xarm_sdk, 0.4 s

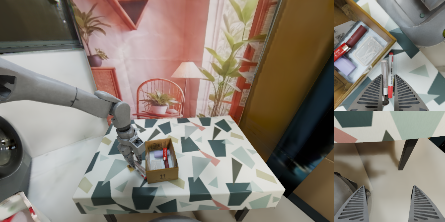R 242 -359 -182, 51 -1 -86, 0 -100 1, 119. L 481 193 62, 1 -8 -100, -77 64 -6, 29. Base. Camera 41 24 661, 85 2 -53, 1 -100 -1
right.set_servo_cartesian([241.6, -358.6, -181.9, 179.6, -30.6, 0.1])
right.set_gripper_position(843)
left.set_servo_cartesian([480.9, 193.0, 61.9, -176.8, -3.4, -129.8])
left.set_gripper_position(206)
base.move(0.0, 0.0, 0.0)

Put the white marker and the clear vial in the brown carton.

right.set_servo_cartesian([241.6, -358.3, -181.9, 179.6, -30.6, 0.1])
left.set_servo_cartesian([481.5, 189.1, 53.4, -176.6, -3.5, -129.9])
left.set_gripper_position(209)
